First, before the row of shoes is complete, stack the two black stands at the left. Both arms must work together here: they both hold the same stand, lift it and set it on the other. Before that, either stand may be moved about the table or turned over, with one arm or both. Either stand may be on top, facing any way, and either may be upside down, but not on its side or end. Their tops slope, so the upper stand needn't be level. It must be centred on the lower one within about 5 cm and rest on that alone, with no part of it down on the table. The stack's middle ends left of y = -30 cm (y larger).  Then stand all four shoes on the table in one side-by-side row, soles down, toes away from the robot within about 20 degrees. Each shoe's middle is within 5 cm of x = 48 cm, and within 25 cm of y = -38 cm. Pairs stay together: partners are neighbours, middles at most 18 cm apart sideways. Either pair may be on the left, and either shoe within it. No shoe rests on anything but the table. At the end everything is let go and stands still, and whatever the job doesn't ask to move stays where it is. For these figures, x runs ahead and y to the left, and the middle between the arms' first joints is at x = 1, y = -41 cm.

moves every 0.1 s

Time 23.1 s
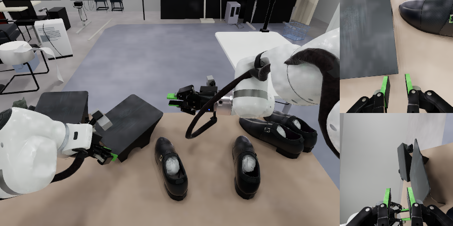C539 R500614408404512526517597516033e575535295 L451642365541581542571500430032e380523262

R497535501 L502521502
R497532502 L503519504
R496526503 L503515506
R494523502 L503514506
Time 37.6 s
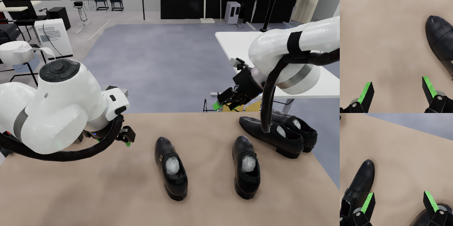C539 R550618400448583519579538548088e599522277 L458625365507594535599498486087e403520245

R535502497498498492500 L527501495495493501500
R536502497499498492500 L527501496496493500500
R535502497499498491500 L527502495496493500500
R535502496499498491500 L526503494496493500500
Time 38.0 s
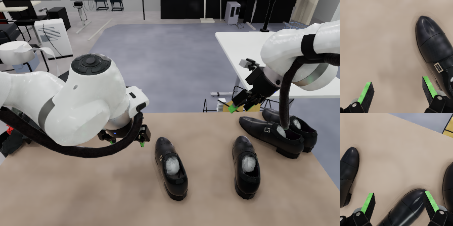C539 R564619399458589517581529551088e602522275 L469625363503595530600498496087e406521251

R535502497499499491500 L527501495496493500500
R535502497499499491500 L528501495496493500500
R535502496499498491500 L527502494495493501500
R535502497499498491500 L528502494495494501500
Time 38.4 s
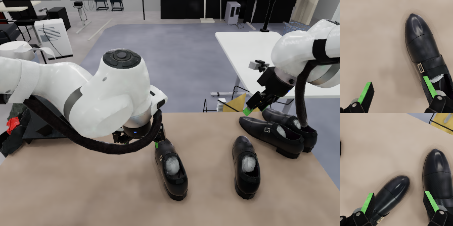C539 R579620397469594515582519553088e604521274 L480625361500597525600498506087e409521257

R536502497499499491500 L528501495496494500500
R535502497499498491500 L528501495496493500500
R535501497499498491500 L527502494496493500500
R533501497499499492500 L526502494496494500500
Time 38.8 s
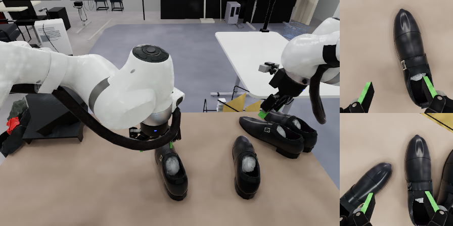C539 R593621396480597513582509556088e605521273 L491625359498598520599498516087e412523264

R528500498499499494500 L522502495496495500500
R522501498499499495500 L517501496497496501500
R513500500499500497500 L510501498498497500500
R511500500500500497500 L509502497
